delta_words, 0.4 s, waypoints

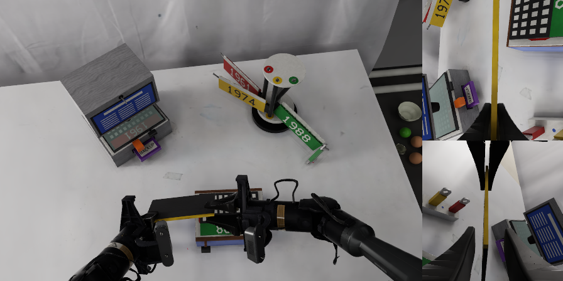R -14 733 225, -95 28 14, -11 -72 69, 25. L -141 755 222, 26 66 70, 12 70 -71, 4. Camera 944, -2 88 47, 100 2 0

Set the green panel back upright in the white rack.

R right 49 up 3 away 18 tipaway 2 cw 6 tipright 1 open 1 L tipaway 0 close 4
